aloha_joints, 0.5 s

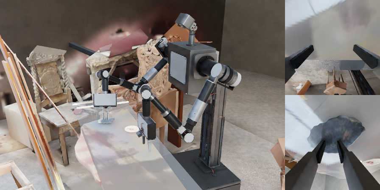R joints 143 -101 -97 -65 17 108 127, 576 -67 21, 10 32 -94, -96 29 0, 23. L joints -117 -89 102 -113 -10 140 -18, 464 411 49, -2 -1 -100, 0 -100 1, 82. Camera 943 1681 829, -32 -88 -34, -94 34 0
[-2.048, -1.558, 1.784, -1.968, -0.179, 2.438, -0.316, 1.00, 2.500, -1.766, -1.690, -1.129, 0.294, 1.880, 2.215, 0.28]

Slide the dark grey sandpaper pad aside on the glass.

[-2.048, -1.558, 1.784, -1.968, -0.179, 2.438, -0.316, 1.00, 2.519, -1.786, -1.716, -1.082, 0.314, 1.830, 2.246, 0.27]
